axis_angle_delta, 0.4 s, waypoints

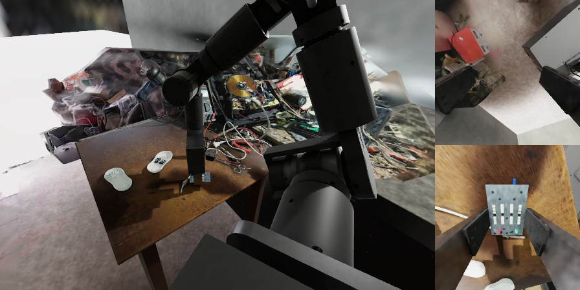R 381 -456 39, -1 0 -100, -55 83 0, 43. L 435 417 -24, -6 0 -100, -68 -73 4, 86. Base. Head -62 35. Camera 104 -64 488, 39 -72 -57, -88 -48 2

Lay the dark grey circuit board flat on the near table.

right position: -0.6 -1.0 -2.2; rotation: 0.10 -0.17 -0.98 2.5; gripper: 4.2
left position: 0.0 0.0 0.0
base: 0.0 0.0 -0.1
head: 0.1 0.0
